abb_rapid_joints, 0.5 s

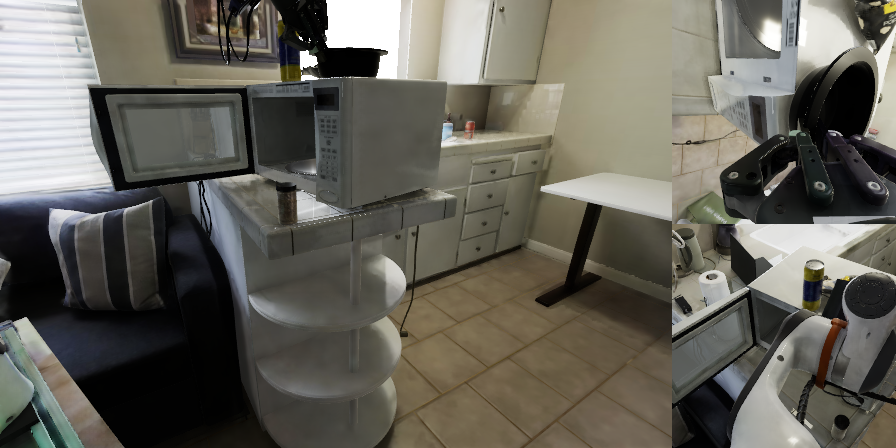R joints -1 -7 -7 -107 -3 140 92, 670 -106 361, 64 -10 -76, 75 -13 65, 14. Camera 59 -628 271, 73 58 -36, 62 -78 -1
MoveAbsJ [-1.0,-7.1,-7.3,-107.2,-3.2,140.0,92.1], vmax, fine, tool0;
g_MoveTo 13.8;

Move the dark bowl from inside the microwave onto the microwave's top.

MoveAbsJ [-0.9,-7.2,-7.4,-107.3,-3.2,140.0,92.1], vmax, fine, tool0;
g_MoveTo 53.2;
